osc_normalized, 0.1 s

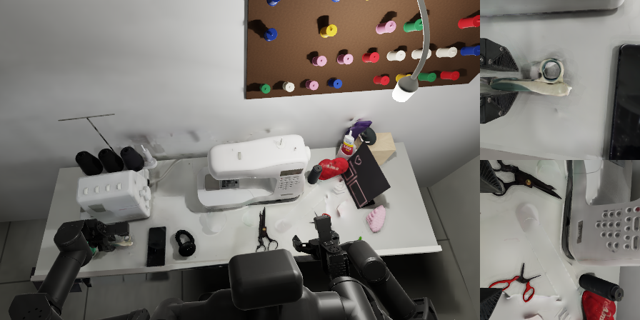R 268 -224 167, 56 8 -83, 15 -99 1, 108. L 295 564 32, -2 0 -100, -99 -11 2, 27. Camera 20 45 1293, 45 -2 -89, -5 -100 -1

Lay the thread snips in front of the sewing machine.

[0.000, 0.000, 0.000, 0.000, 0.000, 0.000, -1.00, 0.010, -0.001, 0.018, -0.001, -0.007, 0.002, 1.00]
